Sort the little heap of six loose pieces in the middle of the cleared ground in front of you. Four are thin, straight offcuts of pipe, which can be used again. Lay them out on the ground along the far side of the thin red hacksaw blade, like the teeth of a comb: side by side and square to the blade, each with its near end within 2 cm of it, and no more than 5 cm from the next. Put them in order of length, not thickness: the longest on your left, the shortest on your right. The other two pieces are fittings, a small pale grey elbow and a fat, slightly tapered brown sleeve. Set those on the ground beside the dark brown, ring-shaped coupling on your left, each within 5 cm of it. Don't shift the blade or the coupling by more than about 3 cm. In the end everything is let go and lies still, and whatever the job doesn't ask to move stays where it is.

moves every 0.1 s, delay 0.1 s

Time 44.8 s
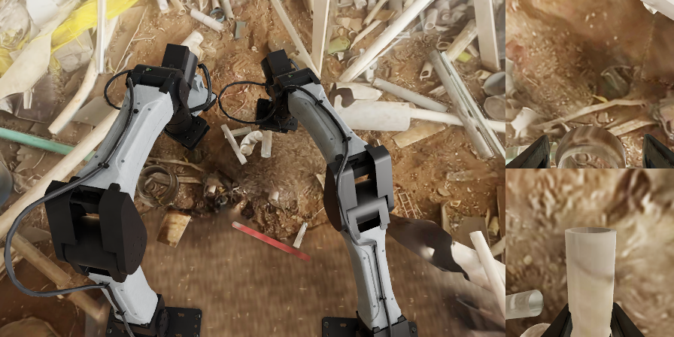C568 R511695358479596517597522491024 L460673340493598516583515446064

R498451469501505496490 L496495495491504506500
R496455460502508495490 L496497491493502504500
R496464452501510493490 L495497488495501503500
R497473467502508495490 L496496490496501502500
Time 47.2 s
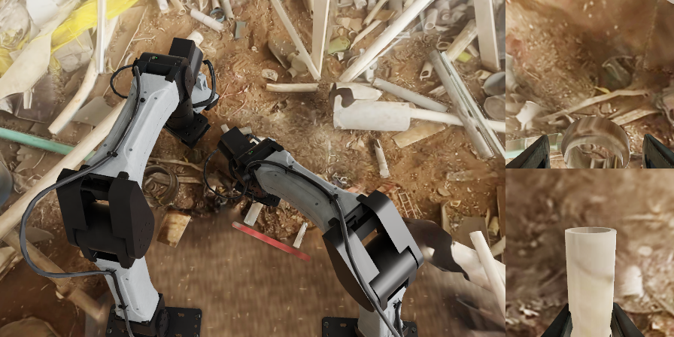C568 R508696313508599513590499456024 L460672341488599510581515443064

R502499502504500499490 L498496494
R503498502503500498490 L498496495
R502496502503500498490 L499496496
R502494502503500498490 L499496496
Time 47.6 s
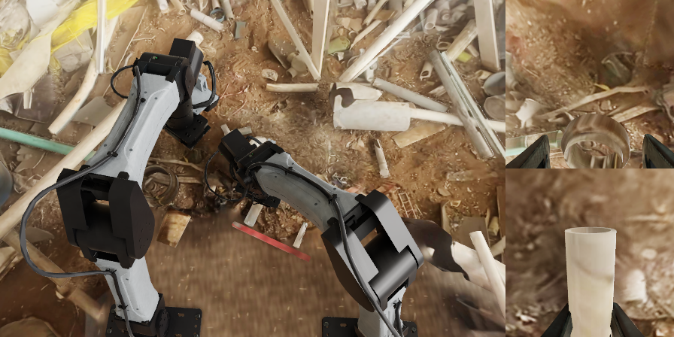C568 R507697313507599513590499456024 L460672340488599509580515442064

R502494502503500498490 L499496497
R502494502503500498490 L499496497
R502494502503500498490 L499496496
R502495502503500498490 L499496497
R503494502503499498490 L499496497
R503494502503499498490 L499496497
R503495501503499498490 L499496497
R503495501503500498490 L499496497
R503495500502500497490 L499496497
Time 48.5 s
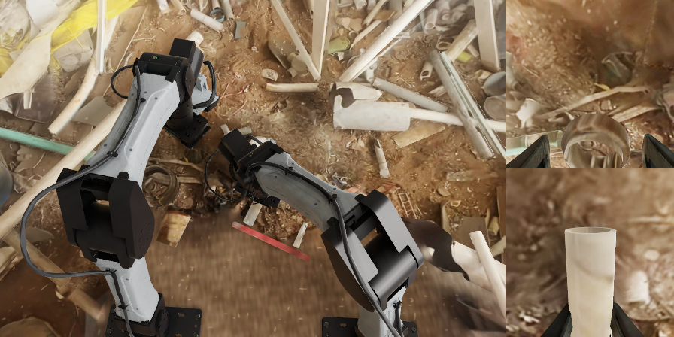C568 R507697313507599514590500456024 L460672340487599509580515442064

R503494501502499497490 L499496497
R503494501502499497490 L499496498
R503494501502499498490 L500496499
R503494501503499498490 L500496500
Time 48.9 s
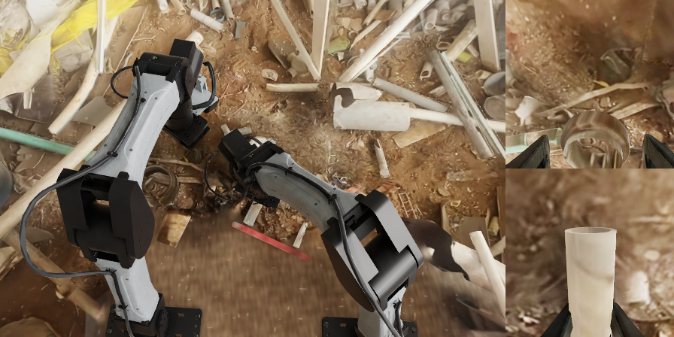C568 R507697313507599514590500456024 L459672339487599507580515442064

R503494501503500498490 L500496500
R503494501502500497490 L500496500
R503494500502499497490 L500496500
R503494501502499497490 L500496500
R503494501502499498490 L500496500
R503494501503499498490 L500496500
R503494501502499498490 L500496500
R503494501502500497490 L500496500
R504494500502500497490 L500496500
R503494500502499497490 L500496500
R503494501502499497490 L500498501
R503494501503499498490
R503494501503499498490
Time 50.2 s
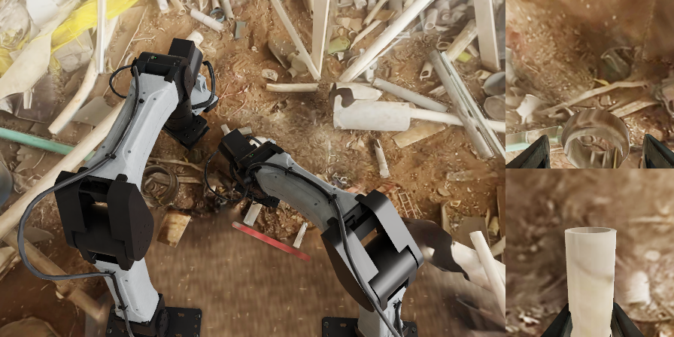C568 R507698313507599514590500456024 L459671339487599508580515442064

R503494500502499497490
R503494500502500497516
R504494501502500497516
R503494501502499497514
R503494501502499498500
R503493501503499498500
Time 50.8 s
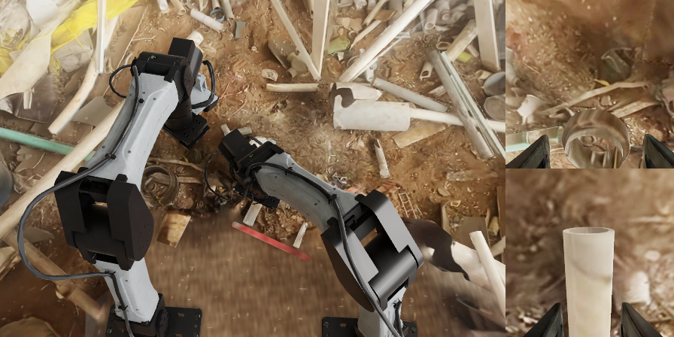C568 R507698313507599514590500456039 L459671339487599509580515442064

R503494501502499498500
R503493501502500497500
R503492500502500497500
R503485501502499497500
R503479501503499498500
R502466502503499498500
R502456502503499498500
R506447504503497499500
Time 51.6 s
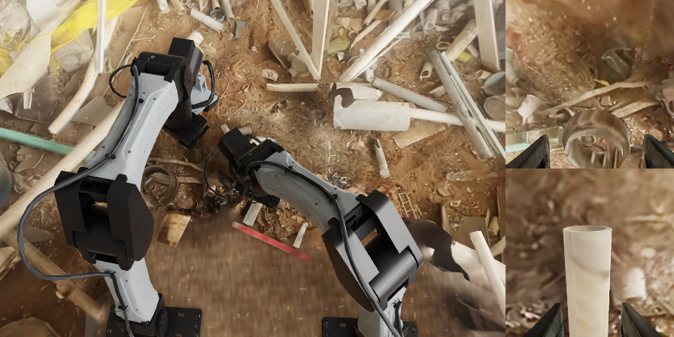C568 R507695313507599513590499456039 L459671339487599509580515442064

R511445504503494499500
R522451506503486498500
R529457509502479498500
R535466512502475498500
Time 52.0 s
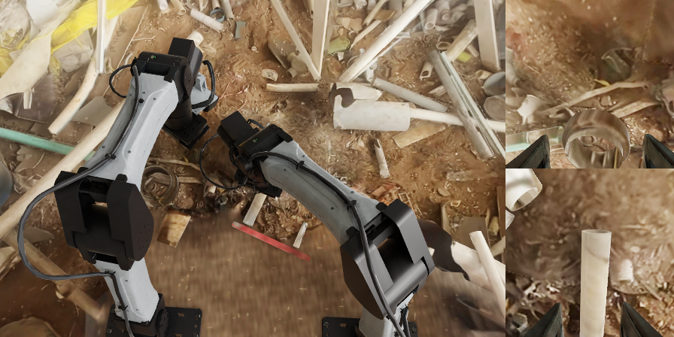C568 R509683316505599516592501461039 L459671339487599509580515442064

R534470515502471499500
R532474516503469500500
R531477516503467500500
R531479516504467500500 L512503501499500498509
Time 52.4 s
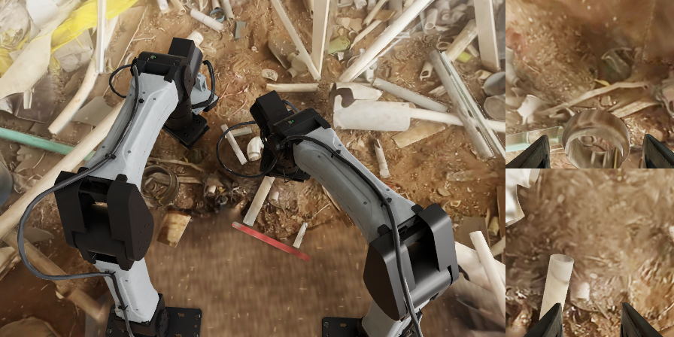C568 R520678322502599516598501482039 L459671339487599509580515442064

R530480517505466501500 L524505503499499497509
R525481515506469501500 L537507504498499495506
R520481514506472501500 L545509503497497494500
R516481512507474501500 L546509502497496493500
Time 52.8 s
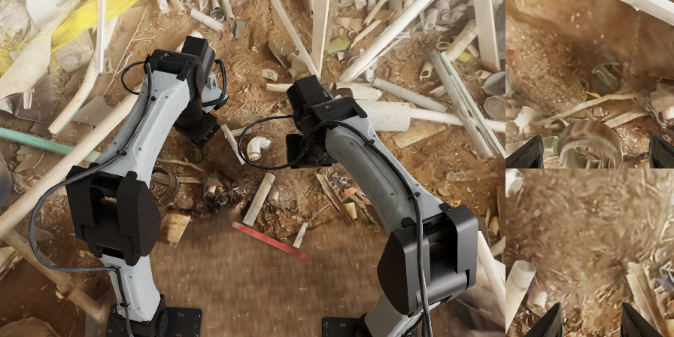C568 R532676327497599516600501507039 L466672341488599509579515440073

R509482509506480501500 L533507499497495494500
R509481510507481501500 L533508498497494494500
R509480511507481502500 L536508499497494494500
R511479513508480502500 L543510501497494493500
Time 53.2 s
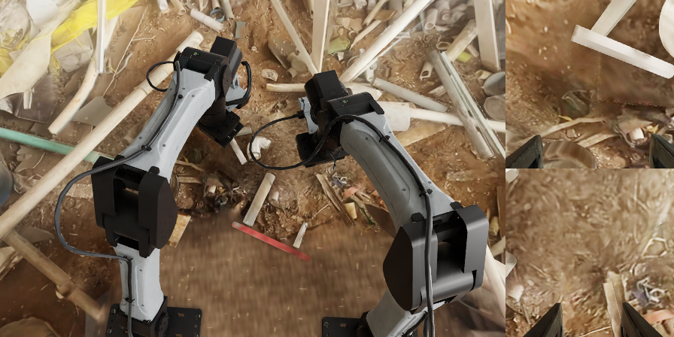C568 R536676329494599516597502525039 L478674343493599509580511441074

R508480512508484502500 L535509499496496494500
R504482509508485501500 L535512498496495494500
R500483507507486501500 L533514498496495494500
R500483507507487501500 L534516500496495494500
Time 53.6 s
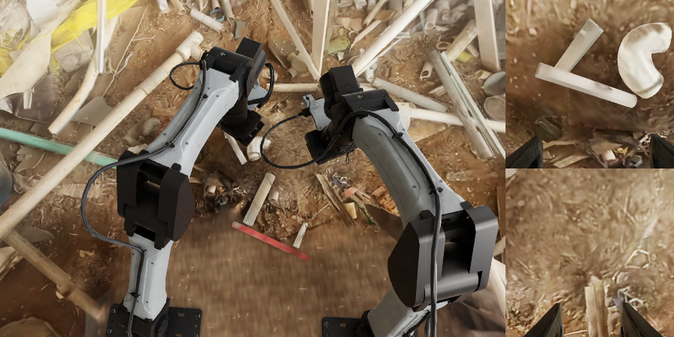C568 R540675331491598517593502538039 L490676344497600508581507441074

R501482507507489502500 L530515499496495495500
R500483506506492502500 L523516498497496495500
R499483506506494502500 L514517497497496496500
R498483505506496501500 L509517498498496497500
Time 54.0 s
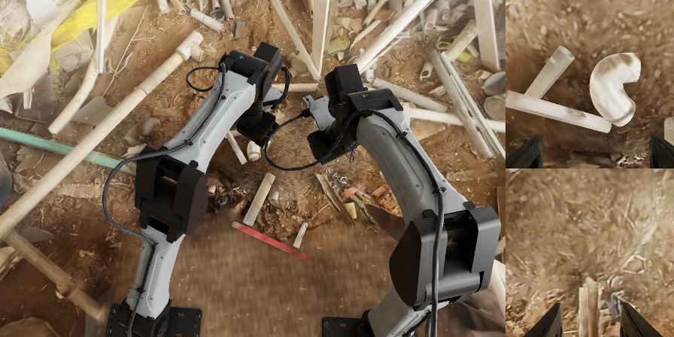C568 R541675332489598517589502545039 L498681345500600506582503443074

R497483505506497501500 L507519498497497497500
R498483505505498501500 L507520497497497498500
R498483504505498501500 L507519497497498498500
R498483504505498501500 L506518496497498498500
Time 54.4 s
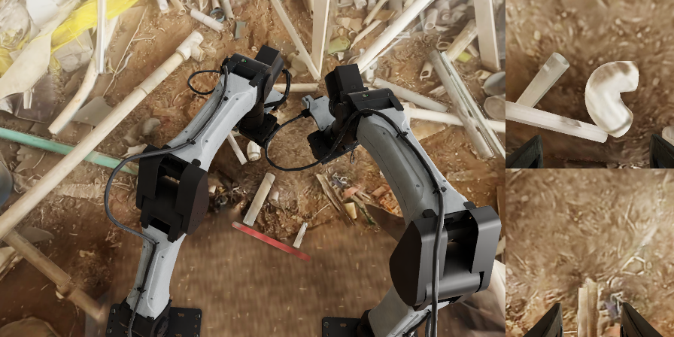C568 R541675332489598518589502546039 L499683345501600506583502444074

R498485503505498501500 L505518496497498498500
R498485503505498501500 L504518496497498498500
R498485503505498501500 L503516496497498499500
R498485503505498501500 L503513496497498499500
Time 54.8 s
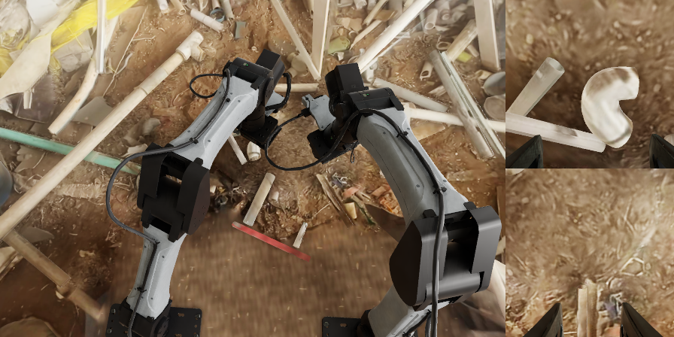C568 R541674332489598518589502546039 L500686345502600506583502444074

R498485503505498501500 L503511495497498499500
R498486503504498501500 L502510495497498499500
R498488503504499501500 L502510494497498499500
R498492502 L502510494497498499500
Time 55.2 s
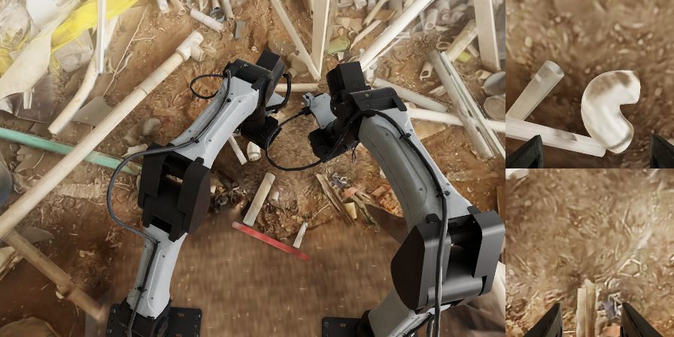C568 R541672333488597521588501547039 L500687346502600506583501444074

R499497500 L502509494497498499500
R499498500 L502508494497498499500
R499498500 L502507494497498499500
R499498500 L502507494497498499500
R499498500 L502507494497498499500
R499498500 L502508494497498499500
R499498500 L502507494497499499500
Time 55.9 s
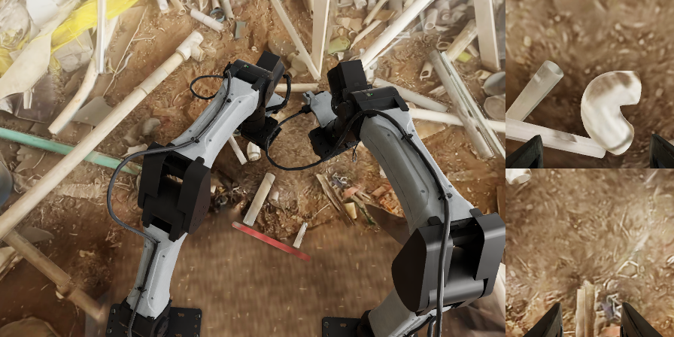C568 R541671333488597522588501547039 L500688346502600506583501445074

L502506495
L502505496
L502505496
L502505496
L502505496
L502505497
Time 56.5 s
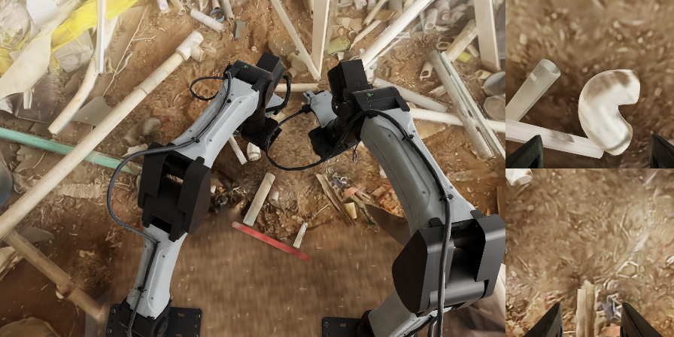C568 R541671333487597522588501547039 L500688345502600505583501445074

L501505497
L501505497
L501505498
L501505497
L501504497
L501504497
L501504497
R515500499497500498500 L502504497500501501500
R530500498494499496500 L504504497501504503500
R538501497492499495500 L504504498502505504500
R529506495491499496500 L505502499503508505500
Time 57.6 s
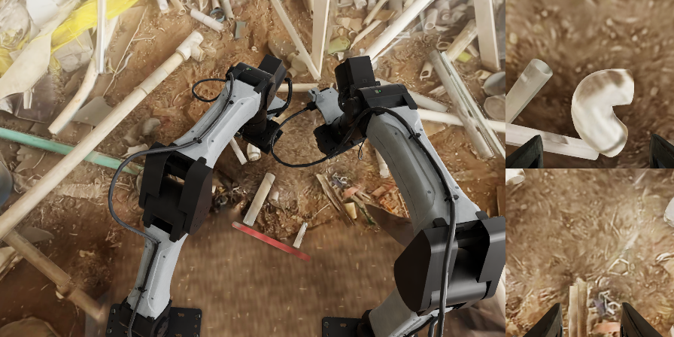C568 R545668334488597523588499547039 L502689344502600504583500444074

R514513491490498497500 L503502501504510507500
R505517490491498497500 L499509502504508506500
R501516492492498498500 L497517503503505504500
R501514494493499498500 L495522504503503503500
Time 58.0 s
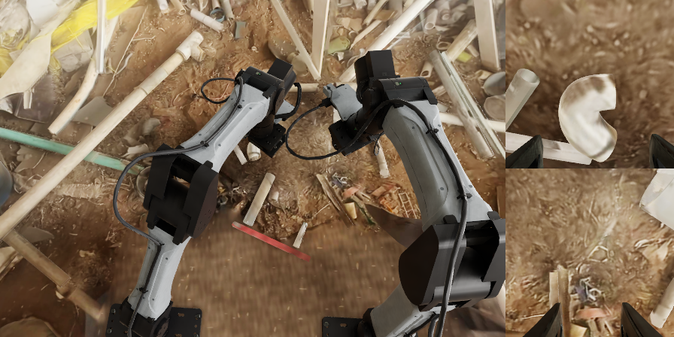C568 R551667334490597521588499547039 L504690343499600507578505438074

R501514494493499498500 L496520507503502501500
R501514495494499498500 L497516508504502501500
R501514495494499498500 L498513509504501500500
R501514495494499498500 L497512507504501501500
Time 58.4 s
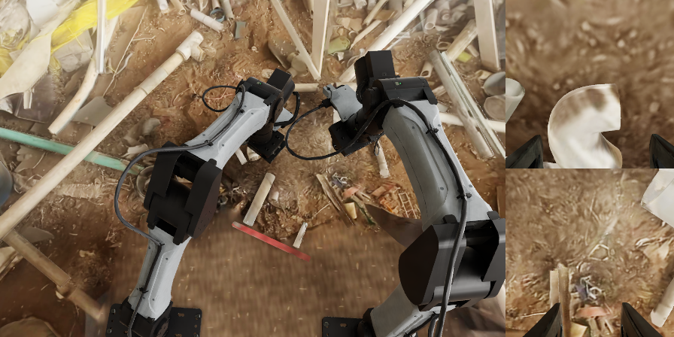C568 R551667334490597520588499547039 L503696343498600507577506437074

R501514495494499498500 L497511506503501501500
R501514495494499498500 L496510505503501501500
R501514495494500498500 L496507505
R501512496495500499500 L496506505
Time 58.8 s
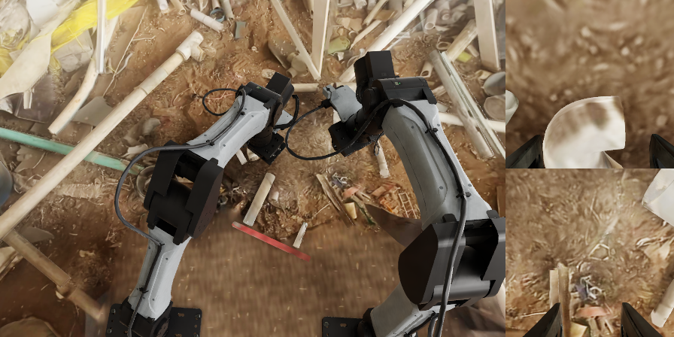C568 R551668334490598519588500547039 L504699343499600509577506437074

R501508497496500499500 L497506505
R501505497 L497506504502501501460
R501504497 L497506504502501501460
R501504498 L496506504502501501460
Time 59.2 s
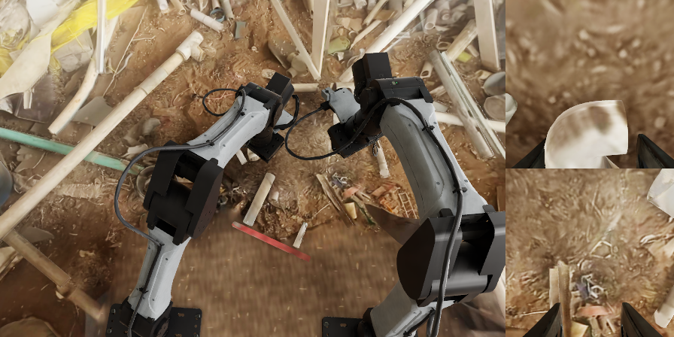C568 R551670333490598517588501547039 L504699344500600509577506437050

R501504498 L495505504501501502460
R500504498 L495494503501501502460
R500504498 L495483503502501502460
R501504498 L489470504
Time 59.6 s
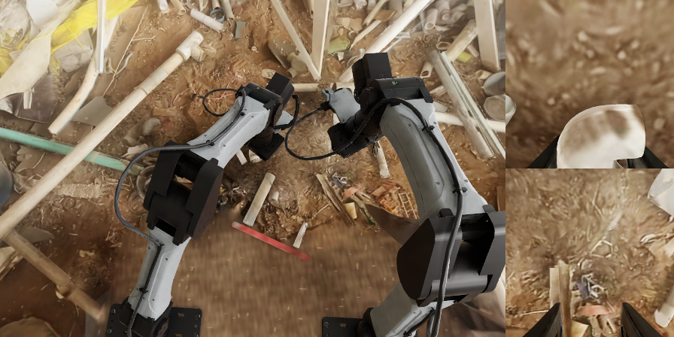C568 R551670333490598517588501547039 L504699344500600509577506436043

R501504498 L483457505
R501504498 L479452505
R500504498 L466454504502501500490
R500504498 L457457504503501498490
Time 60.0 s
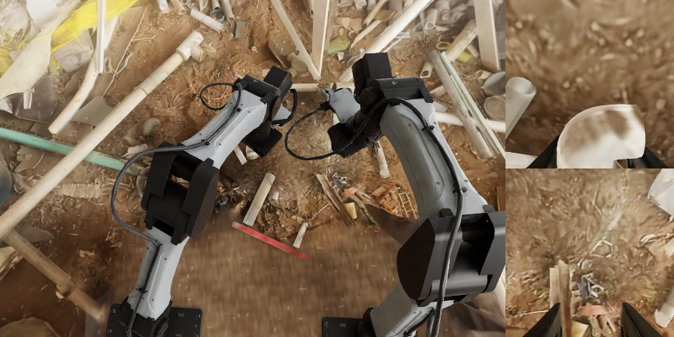C568 R551670333490598516588501547039 L501694344499600508577506436043

R501504499 L453463503503502498490
R501503499 L451472500502503498490
R500503499 L453479499501505497490
R500502499 L456484498501505497490
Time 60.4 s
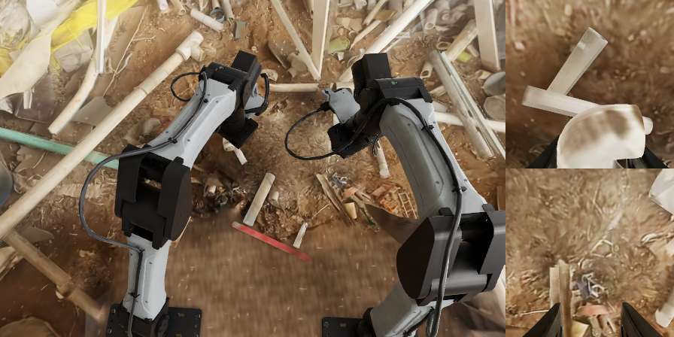C568 R551670333490598516588501547039 L487686346499600509578506437043

R500502499 L456485500502505496490
R500502499 L457484501503505496490
R500502499 L459484503503506495490
R500502499 L458487503504506495490
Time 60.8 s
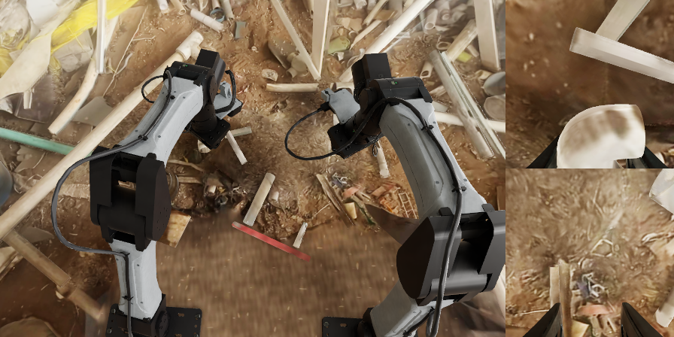C568 R551670333490598516588501547039 L472686345501600505577502436043

R501502499 L458490502504506495490
R501502499 L459493500503506496490
L466499502504506496490
L474505502504506497490
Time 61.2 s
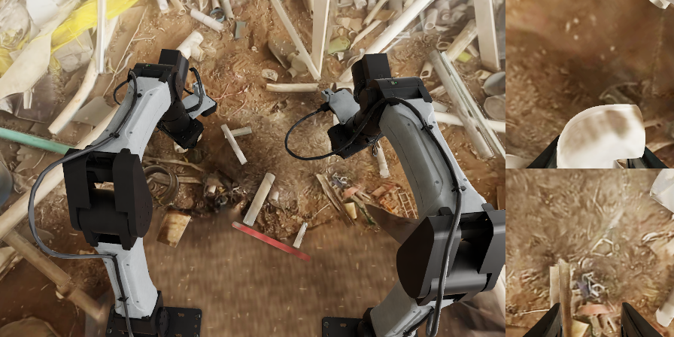C568 R551670333491598515588501547039 L458687345505600504576499435043

L481508502504505497490
L487503504505505497490
L492504505505503498490
L496505505505503498490
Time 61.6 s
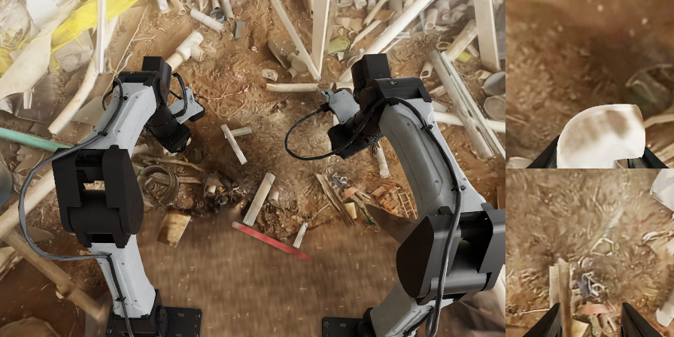C568 R551671333491598515588501547039 L452692345506600504574498433043

L499506504504502498490
L499505504503501498490
L498504504503501498490
L498504503
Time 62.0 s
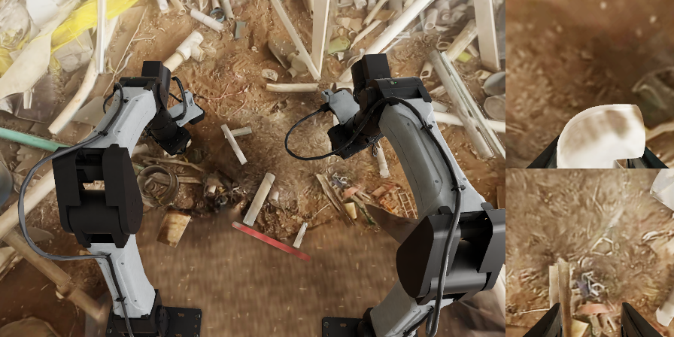C568 R551671332491598515588501547039 L451695345507600506573499432043

L498506501
L498507501
L498507501
L498505501
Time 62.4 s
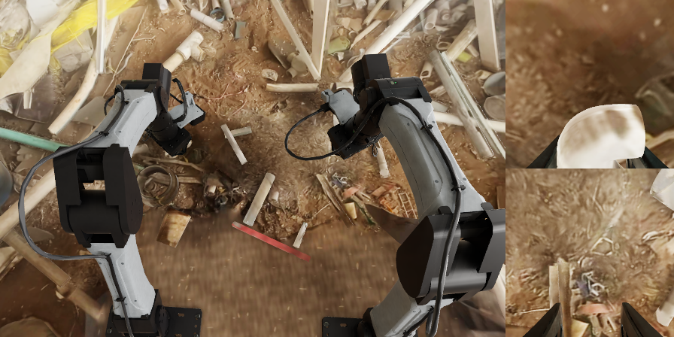C568 R551671332491598515588501547039 L452696345507600507573499431043

L498504501
L498502500
L498502500
L498502499
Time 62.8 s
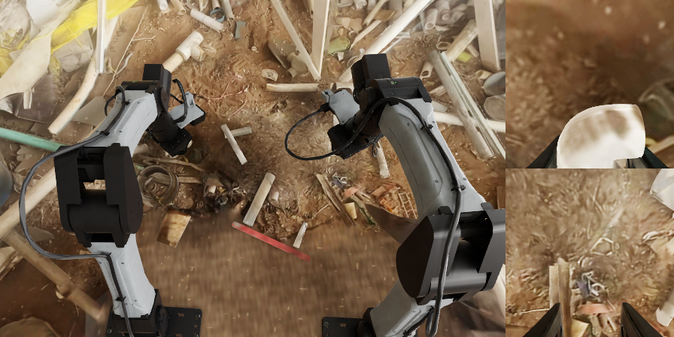C568 R551671332491598515588501547039 L452697346507599507573500431043

L498502499
L498502499
L498502499
L498501499
L498501499
L498501499
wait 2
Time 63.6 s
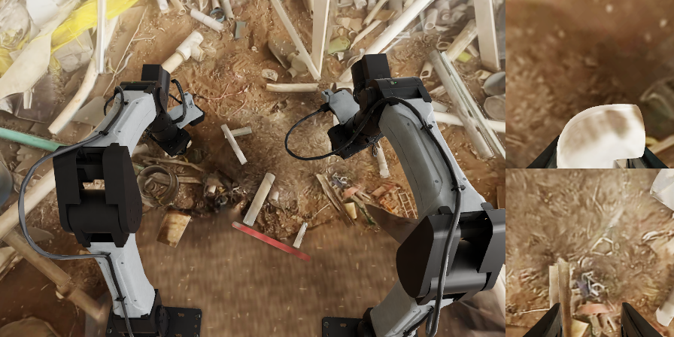C568 R551671332491598515588501547039 L451697346508599507573499431043

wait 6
L500502500
L500504500
L500504500
L500503500
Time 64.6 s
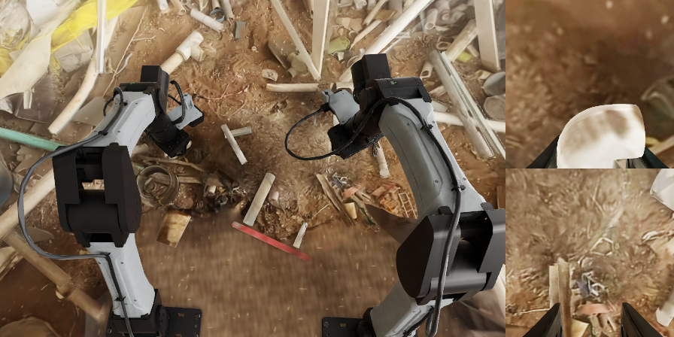C568 R551671332491598515588501547039 L451698345509599507572499431043

L500501501501500501517
L500500501501500501517
L500498501501500501516
L500497501
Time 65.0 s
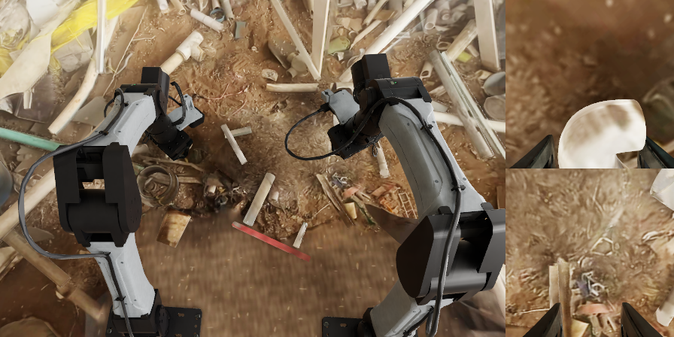C568 R551671332491598515588501547039 L451699345509599507572499431058

L500491501
L500484501
R489501502 L500473501
R478502503 L500461503
R465503505 L499455504502502501500
R458502507 L498454502503505501500
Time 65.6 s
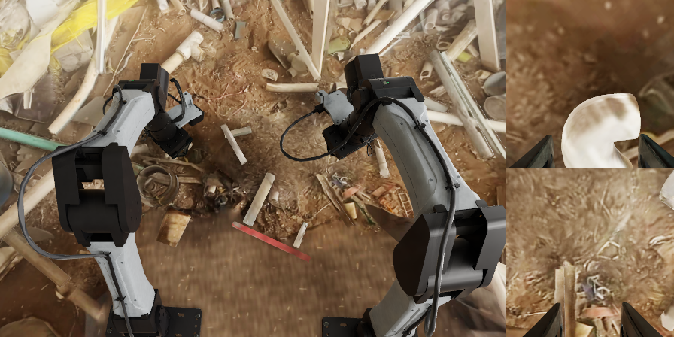C568 R545672333491599514587501550039 L451694346509599507572498431059

R459501508501503500500 L497457498502507501500
R459501509501504500500 L493459495502511502500
R460501509501505499500 L490459495503515502500
R461502508500505499500 L488460495503517502500
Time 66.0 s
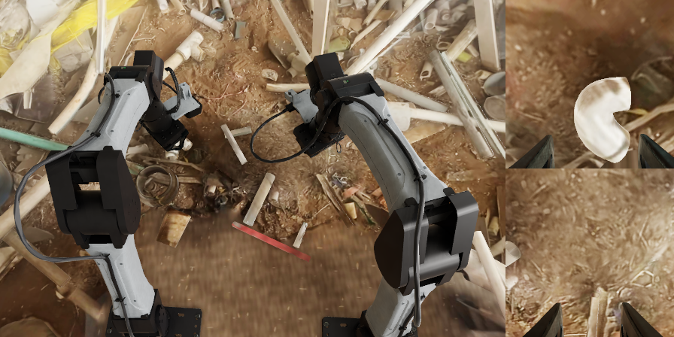C568 R532673335491599514586501552039 L450687346509599506567499426059

R460502506500505499500 L485461494504518502500
R461502505499505500500 L484463494504520502500
R462502505499505500500 L483465492504520502500
R461503506499505499500 L484467493504520502500
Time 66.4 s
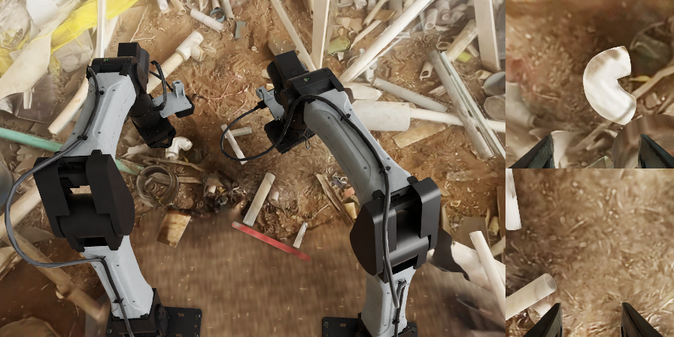C568 R516674338491599514586501552039 L444681345508600505552500415059

R461505505499505499500 L485469494504521502500
R462506504499505499500 L487471494505521502500
R463509503499505499500 L490473495505519502500
R467511503499505499500 L494476496504516502500
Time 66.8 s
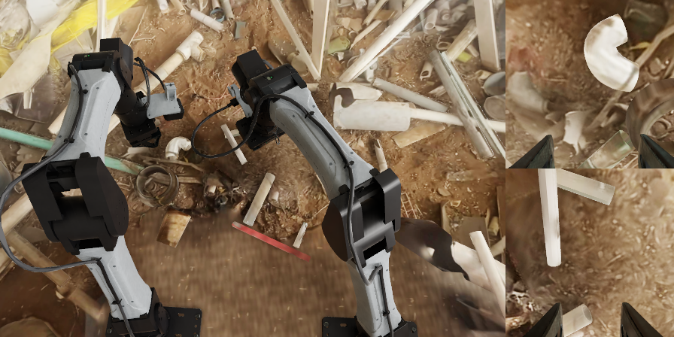C568 R503676340491599514586501551039 L440678344508600505538501407059

R472512503499504498500 L497477497504513502500
R481510502498504498500 L498478498504510501500
R489511501499504498500 L499480498504507501500
R496513500499504499500 L499481499504504501500
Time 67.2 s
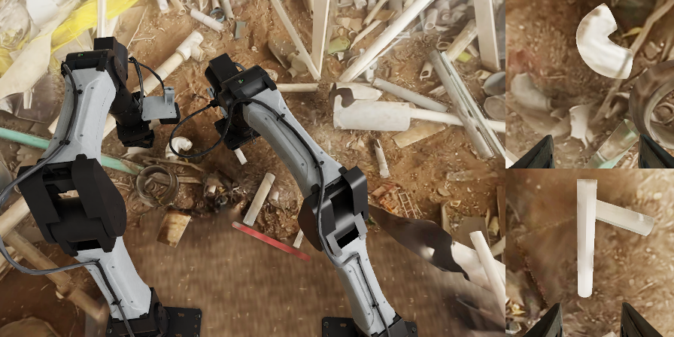C568 R493680342491599514586501551039 L438676343508600504526502404059

R499513500499504499500 L500481500504502501500
R498514502500503499500 L500481500504501501500
R496512504 L500481500504500501500
R496513503 L500481500504500501500
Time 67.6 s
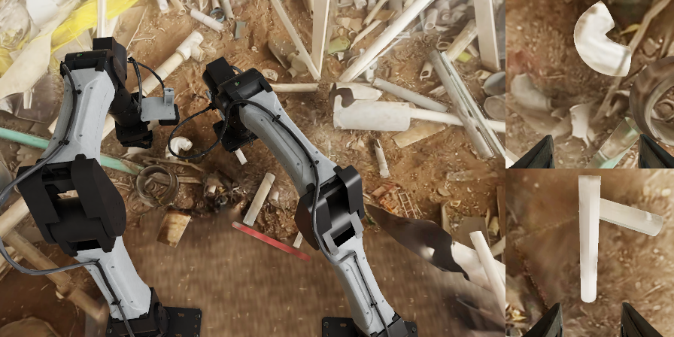C568 R492682341492599512587501549039 L438676343508600504524502403059

R497515502 L500481500504500501500
R498516503 L500481500504500501500
R498515503 L500481500504500501500
R498512503 L500481500504500501500
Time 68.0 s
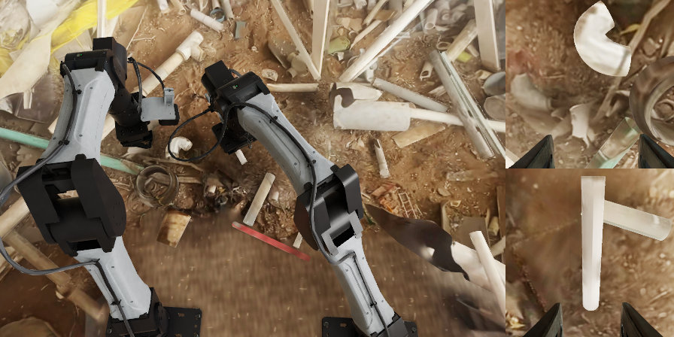C568 R492685341492599512587501549039 L438676343508600504524502403059

R499509503 L500482500503500501500
R499507503 L500488499
R499507502 L500496499
R499507501 L500502498
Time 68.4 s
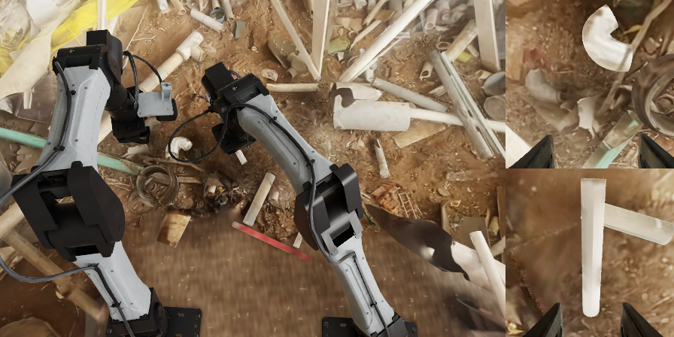C568 R491686342492599513587501549039 L438671344508599508524506403059

R500507501 L500503499
R500506501 L500502499
R500503501 L500502500
R500502501 L500502500
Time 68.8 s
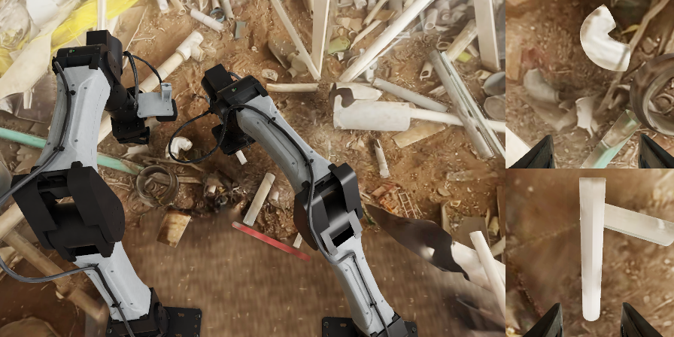C568 R491687342493599513588500548039 L438671343508599508524506403059

L500502500
L500503500
L500502500
L500502500
L500502500
L500502500
L500502500
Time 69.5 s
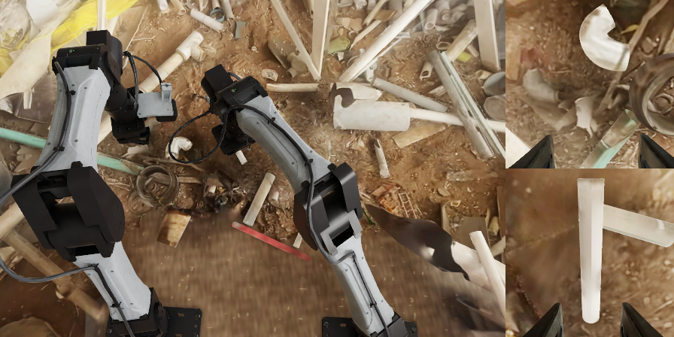C568 R491688342493599513588500548039 L438671343508599508524506403059

L500502500
L500502500
L500502500
L500502500
L500502500
L500502500
L500502500
L500502500
L500502500
R499507502 L500502500
R498514503501500501500 L500502500
R497519504 L500502500
R497519504 L500502500
R495510507503500502500 L500502500
R495507507503500503500
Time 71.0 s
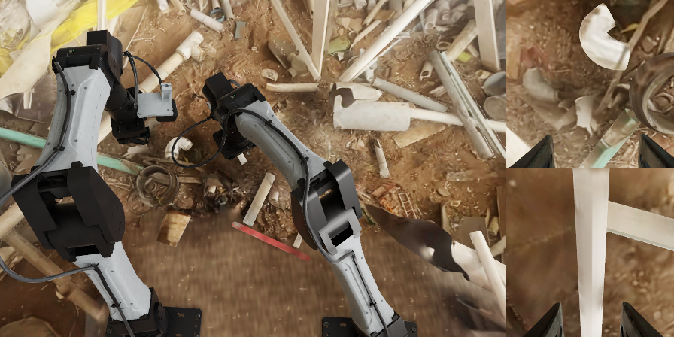C568 R491694342493599512588500548039 L438671343507599508524506403059

R496507506503500502500 L500502500
R497507505503500502500 L500502500
R497503505502500502500
R497499504
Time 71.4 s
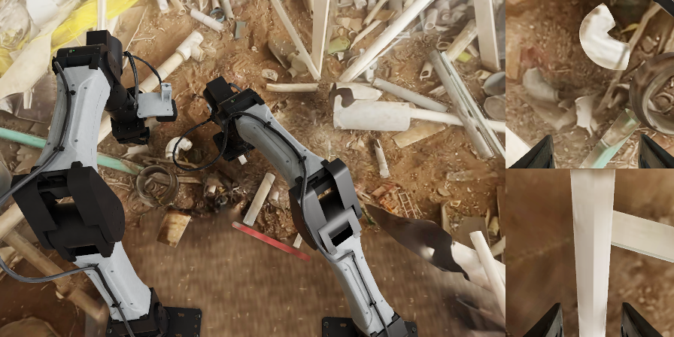C568 R491698343493599513588500548039 L438671343507599508524506403059

R497495505502500502462 L500502500
R497495504502500502462
R498495504502500501483
R498495503502500501486
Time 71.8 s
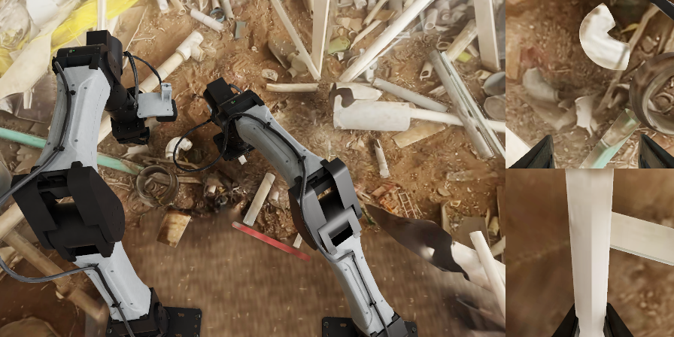C568 R491698343492599514588500548016 L438671343507599507524505403059

R498488503501500501486
R498480503501500501486
R499467501
R500456499
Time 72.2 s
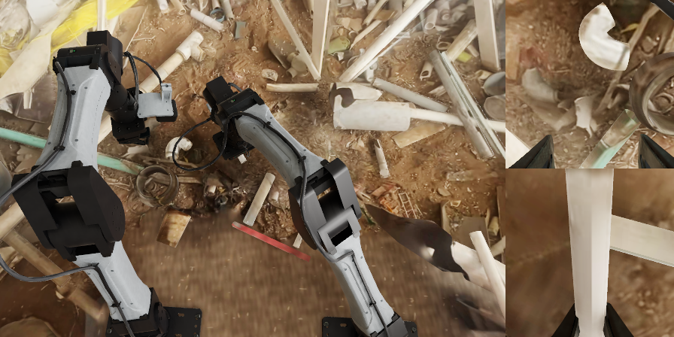C568 R491696343492599515588500548016 L438671343507599507524505403059

R507456487499505501490
R513459476497510501490
R520466464495517501490
R521463461496523502490
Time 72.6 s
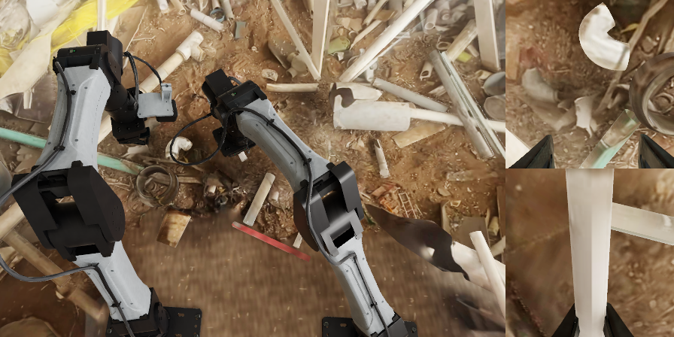C568 R493690340494599512590500543016 L438671343507599507524505403059

R519465463498526504490
R517470465499528504490
R517478465499529504490 L512502503500500500484
R516482466500529504490 L524504506500500500484
